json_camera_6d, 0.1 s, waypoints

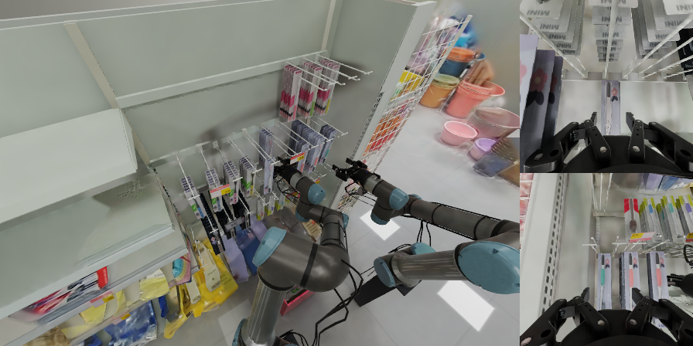R 393 -50 1025, -50 -51 70, -86 37 -34, 87. L 71 -59 1061, -54 -49 68, -83 41 -37, 64. Camera 1690, 0 -67 -74
{"right": {"position": [0.393, -0.050, 1.025], "rotation": [0.084, 0.774, 0.628, -0.865, 0.370, -0.340], "gripper": 0.087}, "left": {"position": [0.071, -0.059, 1.061], "rotation": [0.095, 0.767, 0.635, -0.835, 0.409, -0.369], "gripper": 0.064}}

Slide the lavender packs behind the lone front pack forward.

{"right": {"position": [0.393, -0.050, 1.026], "rotation": [0.087, 0.774, 0.627, -0.865, 0.371, -0.338], "gripper": 0.088}, "left": {"position": [0.057, -0.073, 1.075], "rotation": [0.098, 0.765, 0.637, -0.826, 0.419, -0.376], "gripper": 0.064}}
